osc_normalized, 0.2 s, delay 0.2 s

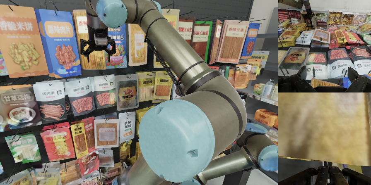R 469 280 173, 91 14 -39, -20 97 -13, 2. L 307 485 1229, 51 1 -86, -2 100 0, 88. Camera -380 558 1317, 87 -35 -35, -38 -93 0

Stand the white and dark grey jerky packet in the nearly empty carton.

[-0.004, -0.010, -0.007, 0.000, 0.000, 0.000, 0.99, 0.000, 0.000, 0.000, 0.000, 0.000, 0.000, -1.00]
